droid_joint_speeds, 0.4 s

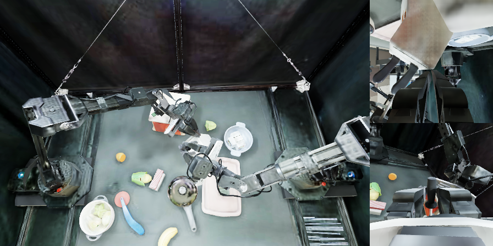R joints 14 -1 33 -98 53 92, 55 -6 237, 62 75 -24, 74 -45 49, 14. L joints 33 26 4 106 -58 -69, 133 -58 147, -50 -73 -46, 82 -57 3, 0. Camera -168 -14 882, 43 0 -90, -3 -100 -2

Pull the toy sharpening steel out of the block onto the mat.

[0.02, -0.09, 0.06, 0.01, 0.01, -0.01, 1.00, -0.02, -0.05, -0.08, 0.06, -0.02, -0.14, 0.99]
